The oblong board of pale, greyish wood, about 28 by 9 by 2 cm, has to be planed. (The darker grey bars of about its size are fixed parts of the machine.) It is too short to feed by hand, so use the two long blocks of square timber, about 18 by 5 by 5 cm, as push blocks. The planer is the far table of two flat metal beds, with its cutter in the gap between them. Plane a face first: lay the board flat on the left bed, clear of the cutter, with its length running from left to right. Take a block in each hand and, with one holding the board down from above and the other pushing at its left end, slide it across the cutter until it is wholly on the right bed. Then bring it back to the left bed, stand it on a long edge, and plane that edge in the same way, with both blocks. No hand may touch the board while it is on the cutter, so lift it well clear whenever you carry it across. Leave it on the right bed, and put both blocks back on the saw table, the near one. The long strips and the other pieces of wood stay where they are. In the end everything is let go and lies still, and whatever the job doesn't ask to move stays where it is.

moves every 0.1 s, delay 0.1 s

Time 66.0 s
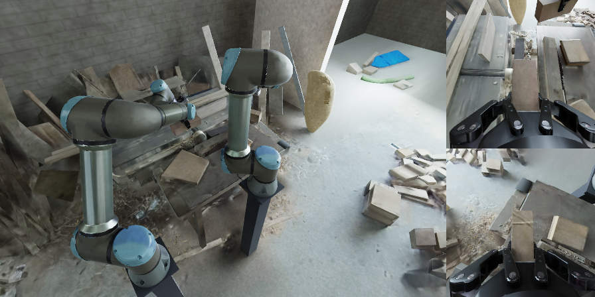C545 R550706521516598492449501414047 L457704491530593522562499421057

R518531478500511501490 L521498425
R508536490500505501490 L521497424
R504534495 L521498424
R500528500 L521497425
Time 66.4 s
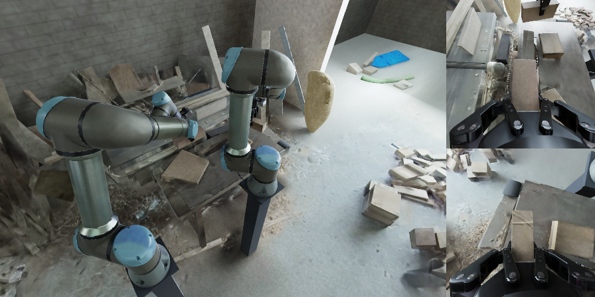C545 R555717516514599491441501420047 L465704463530593522562499421057

R500524500 L522498425
R500519500 L521498425
R500516499 L521498425
R500510500 L521498425
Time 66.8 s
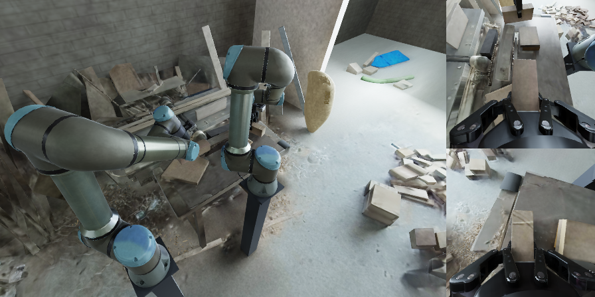C545 R555724516514599490441501420047 L473704435530593522562499421057

R500505500 L521498425
R500502500500501500519 L520500429
R500501500500501500519 L518502434
R500501500500500500519 L514513449
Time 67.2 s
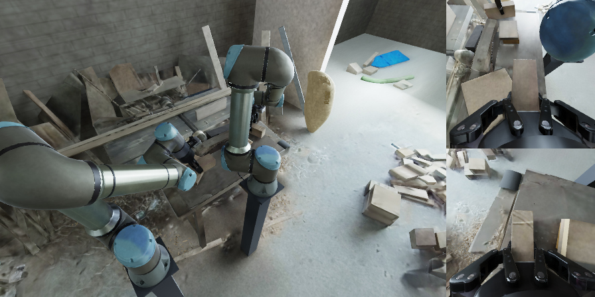C545 R555726515514599490440501420051 L480704409530593522562499421057

R500501500500500500514 L511522459
L506534477
L504538487
R500496500 L500538497
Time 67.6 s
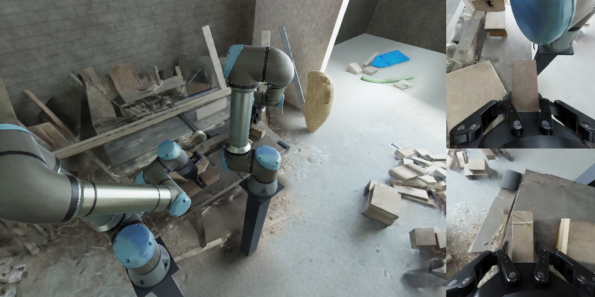C545 R555726516514599490440501420065 L483715398530593523562499421057

R500491500 L500532498
R500475501 L499525500
R500462501 L499522499
R500450501500500500522 L500516500
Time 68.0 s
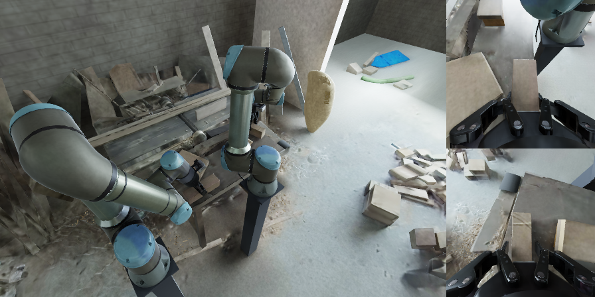C545 R555719515514599490440500420065 L483725397530593523562499421057

R500446501500500500522 L499513500
R500452502500500500522 L500506500
R500460501501500499510 L499503499
R500477501 L500500500500500500519
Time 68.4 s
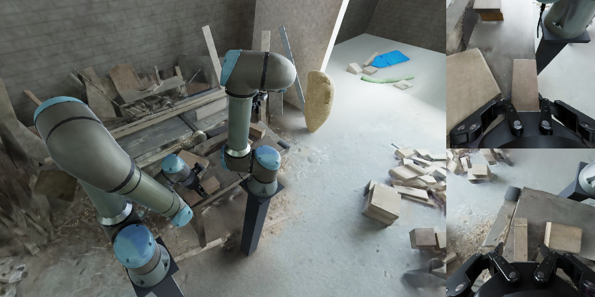C545 R555702515514598490440500420087 L483728397530593523562499421057

R500486501 L499500500501500500519
R499495501 L499500500501500500519
R499497500 L499500500500500500515
hold
